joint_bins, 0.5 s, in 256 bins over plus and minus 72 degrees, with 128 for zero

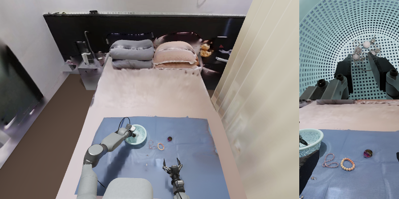R joints -101 77 34 127 14 -10 -4, 427 -209 241, 96 14 -24, 14 -99 -2, 100. L joints -9 -75 81 -37 -96 27 4, 740 116 30, 45 -22 -87, -43 -90 0, 23. Camera -44 -68 1395, 68 3 -73, 4 -100 0

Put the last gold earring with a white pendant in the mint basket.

128 128 128 128 128 128 128 255 128 128 128 128 128 128 128 29
